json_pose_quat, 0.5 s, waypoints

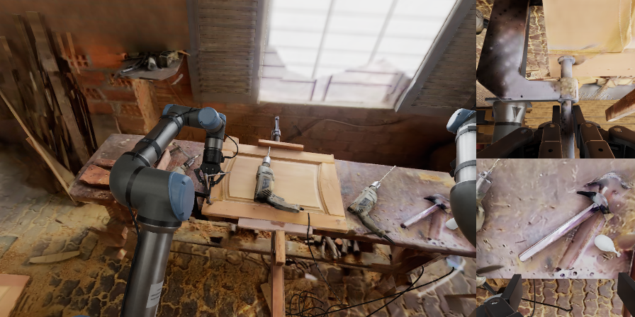R 536 -863 291, 5 -1 -100, -10 -99 0, 88. L 518 110 168, -80 8 -60, -9 -100 -1, 13. Camera -111 2 995, 70 -1 -71, 2 -100 3
{"right": {"position": [0.536, -0.863, 0.291], "rotation": [0.003, 0.998, -0.051, 0.023], "gripper": 0.088}, "left": {"position": [0.518, 0.110, 0.168], "rotation": [0.026, -0.892, 0.040, 0.449], "gripper": 0.013}}

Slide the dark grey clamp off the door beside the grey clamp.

{"right": {"rotation": [0.002, 0.998, -0.052, 0.030]}, "left": {"position": [0.519, 0.122, 0.179], "rotation": [0.021, -0.893, 0.042, 0.447], "gripper": 0.000}}
